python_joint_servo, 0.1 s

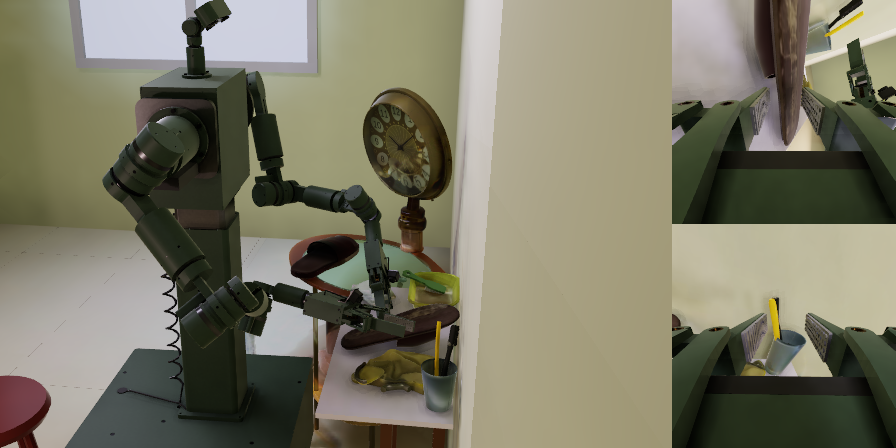R joints 138 -66 -26 96 -33 -112 -70, 513 -367 167, 93 -36 -5, -34 -90 26, 48. L joints -104 -111 124 -70 -43 51 -11, 464 -133 68, 15 -88 -44, -25 -47 85, 40. Camera 518 -1775 908, -10 93 -34, 99 10 0
right.servo_j([2.406, -1.146, -0.459, 1.676, -0.580, -1.953, -1.224])
right.gripper.move(0.048)
left.servo_j([-1.820, -1.933, 2.170, -1.229, -0.747, 0.888, -0.194])
left.gripper.move(0.040)

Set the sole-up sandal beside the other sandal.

right.gripper.move(0.050)
left.servo_j([-1.840, -1.958, 2.167, -1.164, -0.757, 0.857, -0.170])
left.gripper.move(0.042)
